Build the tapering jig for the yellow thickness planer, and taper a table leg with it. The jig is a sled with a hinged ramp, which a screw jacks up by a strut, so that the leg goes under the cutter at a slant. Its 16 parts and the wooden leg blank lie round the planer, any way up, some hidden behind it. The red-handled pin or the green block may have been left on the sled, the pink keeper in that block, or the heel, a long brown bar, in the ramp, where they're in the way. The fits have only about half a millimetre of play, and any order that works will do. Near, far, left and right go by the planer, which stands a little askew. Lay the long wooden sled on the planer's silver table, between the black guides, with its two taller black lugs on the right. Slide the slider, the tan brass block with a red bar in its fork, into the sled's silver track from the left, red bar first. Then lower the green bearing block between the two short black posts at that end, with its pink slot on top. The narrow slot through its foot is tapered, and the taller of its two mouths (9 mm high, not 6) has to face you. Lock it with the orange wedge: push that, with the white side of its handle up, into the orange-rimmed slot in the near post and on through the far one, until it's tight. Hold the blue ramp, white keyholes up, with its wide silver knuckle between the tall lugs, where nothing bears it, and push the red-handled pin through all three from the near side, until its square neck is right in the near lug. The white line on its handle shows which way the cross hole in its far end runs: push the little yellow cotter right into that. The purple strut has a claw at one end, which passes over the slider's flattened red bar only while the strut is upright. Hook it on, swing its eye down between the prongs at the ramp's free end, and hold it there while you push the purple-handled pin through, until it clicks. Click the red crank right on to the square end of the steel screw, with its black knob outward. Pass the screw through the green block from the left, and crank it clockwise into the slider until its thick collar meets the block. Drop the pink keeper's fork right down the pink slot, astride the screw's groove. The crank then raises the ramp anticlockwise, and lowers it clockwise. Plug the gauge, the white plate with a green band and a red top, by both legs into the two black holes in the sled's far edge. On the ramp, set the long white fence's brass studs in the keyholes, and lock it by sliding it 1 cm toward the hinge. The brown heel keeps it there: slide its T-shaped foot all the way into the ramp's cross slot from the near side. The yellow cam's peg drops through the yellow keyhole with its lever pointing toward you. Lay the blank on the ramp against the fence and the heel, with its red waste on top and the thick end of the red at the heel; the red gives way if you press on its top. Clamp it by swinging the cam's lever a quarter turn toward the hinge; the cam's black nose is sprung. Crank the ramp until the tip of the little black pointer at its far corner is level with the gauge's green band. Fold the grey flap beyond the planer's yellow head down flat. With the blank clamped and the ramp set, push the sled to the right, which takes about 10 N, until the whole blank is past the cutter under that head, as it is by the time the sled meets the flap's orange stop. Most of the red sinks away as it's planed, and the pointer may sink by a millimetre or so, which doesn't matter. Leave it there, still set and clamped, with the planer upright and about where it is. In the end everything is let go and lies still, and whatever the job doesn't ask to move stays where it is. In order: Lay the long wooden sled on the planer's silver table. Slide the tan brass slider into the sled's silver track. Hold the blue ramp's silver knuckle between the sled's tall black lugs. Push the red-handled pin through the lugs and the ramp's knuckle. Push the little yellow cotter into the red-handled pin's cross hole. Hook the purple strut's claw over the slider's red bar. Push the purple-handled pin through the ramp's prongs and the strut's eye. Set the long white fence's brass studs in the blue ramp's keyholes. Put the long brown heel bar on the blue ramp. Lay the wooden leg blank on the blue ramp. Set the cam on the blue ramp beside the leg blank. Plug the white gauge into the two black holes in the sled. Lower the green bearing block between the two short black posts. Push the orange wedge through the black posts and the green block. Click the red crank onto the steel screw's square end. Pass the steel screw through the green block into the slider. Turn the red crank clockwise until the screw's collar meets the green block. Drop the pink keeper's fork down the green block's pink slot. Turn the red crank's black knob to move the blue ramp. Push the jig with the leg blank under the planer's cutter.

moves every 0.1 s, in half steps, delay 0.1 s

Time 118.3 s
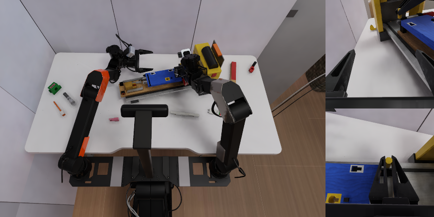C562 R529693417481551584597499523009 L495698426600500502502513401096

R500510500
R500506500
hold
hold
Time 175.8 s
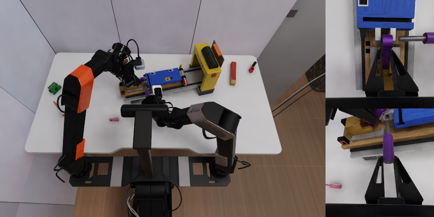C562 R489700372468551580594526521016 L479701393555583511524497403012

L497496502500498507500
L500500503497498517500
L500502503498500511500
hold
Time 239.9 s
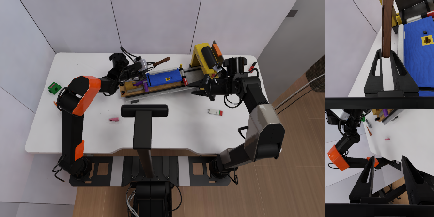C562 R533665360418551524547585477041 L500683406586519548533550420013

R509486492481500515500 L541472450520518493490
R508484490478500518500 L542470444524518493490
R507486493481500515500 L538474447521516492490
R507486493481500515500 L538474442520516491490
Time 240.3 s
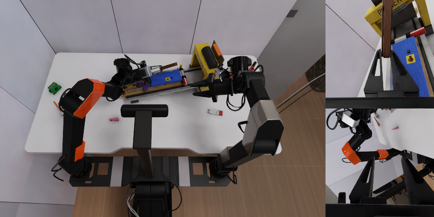C562 R534662358412544517537587466041 L508678397591508540527559424013

R508484490478500518500 L535472439523518491490
R508486490480500517500 L534476440521516492490
R509488492480500517500 L530476438521514492490
R508486490480500517500 L526474433523516491490
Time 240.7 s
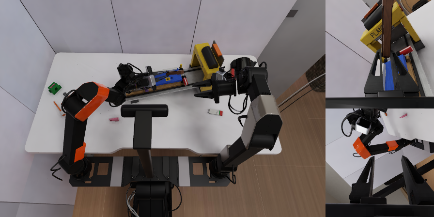C562 R534658354407535510527585456041 L515674386595498531524569431013

R507486493479500515500 L525474434523516491490
R506492498487500509500 L515482458513510494490
R503500505492502503500 L509486464511506495490
R502502506 L506486464514506495490
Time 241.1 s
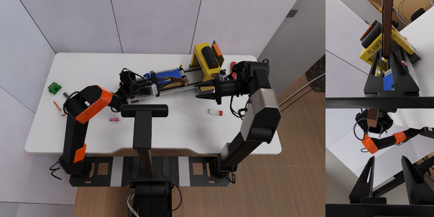C562 R535656353405530507522582448041 L518671377597491523522575437013

L507486461512506496490
L505486469509504496490
L504486475509504496490
L502488479508504497490
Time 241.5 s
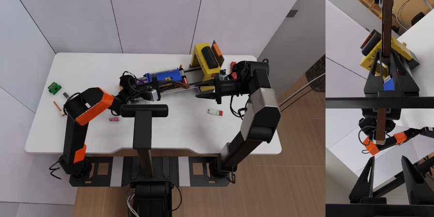C562 R535656353405530507522582448041 L520669371597488519521578441013

L502492482506504498490
L502490482507502495490
L502490482507502495490
L502492482506504498490
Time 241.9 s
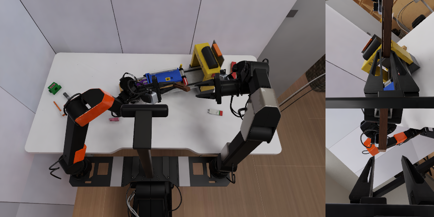C562 R535656353405530507522583448041 L520668368598485517522579443013

L500496490
L498494494
L499496496
L499496496
L498496497
L499496498
L499496498
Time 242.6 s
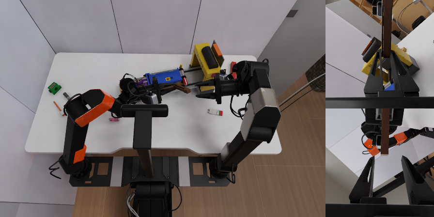C562 R535656353405530507522583448041 L520668367598485516521580444013

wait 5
R489500505498498501500
R481502511497496502500
R483500504
R484504501
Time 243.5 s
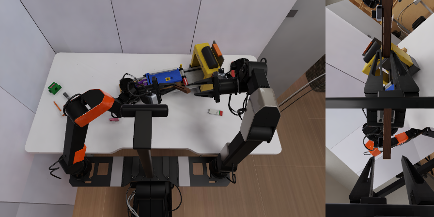C562 R533656355404529506521582447041 L520667367598485516521580444013

R483504500
R482502495
R484500494
R484502494
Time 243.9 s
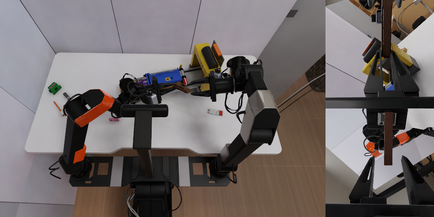C562 R530657356404528506520581446041 L520667367598485516521580444013

R484504494
R487502495
R491500494502498499460
R497500495502498499460
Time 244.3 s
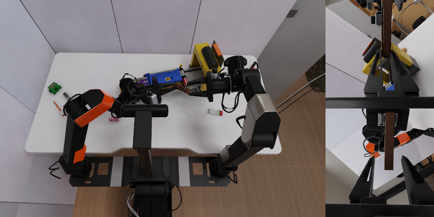C562 R528657356404528506520582446026 L520667367598485516521580444013

R499500496502500499475
R499500498500500500488
R499500498502500499488
R499500498502500499488
